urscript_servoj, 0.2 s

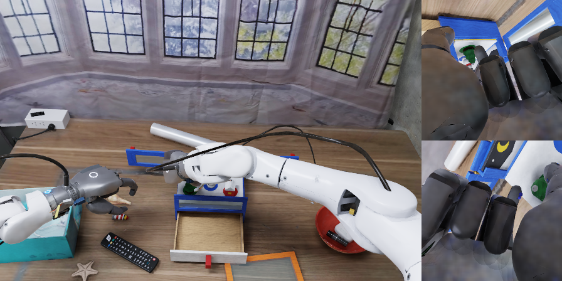R joints 15 -20 -87 -81 -69 23 37, 635 65 126, 60 -41 -69, -47 -88 11, 33, tips -50 -139 237, -46 -182 236, -17 -140 136, 2 -141 135, 18 -144 125. L joints 51 67 18 -93 33 -33 2, 536 230 144, 26 -28 -92, 88 -32 34, 32, tips -61 144 228, -59 185 227, -28 144 137, -6 148 132, 11 151 128. Camera -40 31 918, 72 -2 -69, 0 -100 3
servoj([0.2696, -0.3517, -1.5192, -1.4217, -1.2003, 0.4042, 0.6378]) # right
rq_move(165) # right
set_thumb([-0.050, -0.139, 0.237]) # right
set_index([-0.046, -0.182, 0.236]) # right
set_middle([-0.017, -0.140, 0.136]) # right
set_ring([0.002, -0.141, 0.135]) # right
set_little([0.018, -0.144, 0.125]) # right
servoj([0.8816, 1.1611, 0.3221, -1.6313, 0.5782, -0.5750, 0.0345]) # left
rq_move(170) # left
set_thumb([-0.061, 0.144, 0.228]) # left
set_index([-0.059, 0.185, 0.227]) # left
set_middle([-0.028, 0.144, 0.137]) # left
set_ring([-0.006, 0.148, 0.132]) # left
set_little([0.011, 0.151, 0.128]) # left

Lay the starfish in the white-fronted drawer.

servoj([0.2768, -0.4614, -1.4542, -1.4641, -1.1144, 0.4207, 0.5772]) # right
rq_move(156) # right
set_thumb([-0.049, -0.139, 0.236]) # right
set_index([-0.045, -0.182, 0.236]) # right
servoj([1.1128, 1.2312, 0.2088, -1.8343, 0.5127, -0.3002, -0.0155]) # left
rq_move(137) # left
set_thumb([-0.062, 0.141, 0.228]) # left
set_index([-0.060, 0.187, 0.228]) # left
set_little([0.011, 0.152, 0.128]) # left
